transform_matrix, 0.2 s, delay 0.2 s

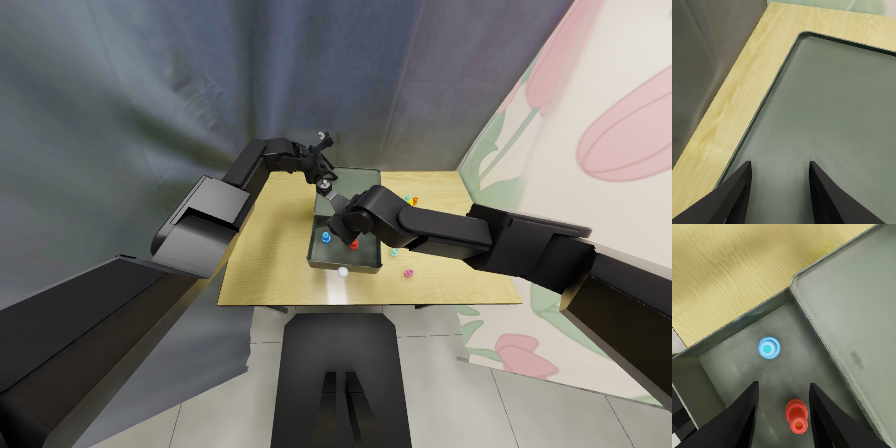R 451 18 247, 28 36 -89, 78 -62 -1, 35. L 660 35 226, 23 -75 -62, -96 -28 -1, 40. Base. Camera 216 26 672, 49 -1 -87, 0 -100 0
right matrix: 0.558 0.782 0.278 0.451 0.695 -0.624 0.357 0.018 0.452 -0.006 -0.892 0.247; gripper: 0.035
left matrix: 0.165 -0.959 0.229 0.660 -0.600 -0.282 -0.749 0.035 0.783 -0.014 -0.622 0.226; gripper: 0.040
base: 0.000 0.000 0.000

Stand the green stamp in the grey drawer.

right matrix: 0.627 0.711 0.319 0.444 0.633 -0.703 0.324 -0.033 0.454 -0.001 -0.891 0.252; gripper: 0.036
left matrix: 0.180 -0.960 0.213 0.656 -0.612 -0.279 -0.740 0.035 0.770 0.003 -0.638 0.217
